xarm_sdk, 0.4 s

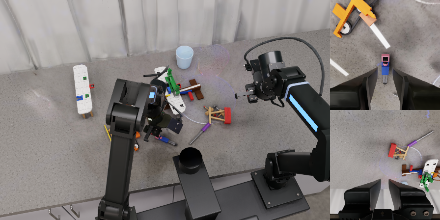R 259 -275 254, 41 -5 -91, 10 100 -1, 16. L 322 43 54, -6 -8 -100, 76 -65 0, 25. Camera -237 174 1146, 50 -14 -85, -28 -96 0
right.set_servo_cartesian([258.5, -275.0, 253.8, -179.5, 24.4, 174.6])
right.set_gripper_position(157)
left.set_servo_cartesian([321.9, 43.4, 53.7, 179.9, 5.6, 49.7])
left.set_gripper_position(249)

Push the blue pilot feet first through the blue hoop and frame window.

right.set_servo_cartesian([258.4, -274.9, 253.8, -179.4, 24.4, 174.8])
right.set_gripper_position(148)
left.set_servo_cartesian([312.9, 33.4, 53.5, 179.6, 29.3, 49.7])
left.set_gripper_position(282)
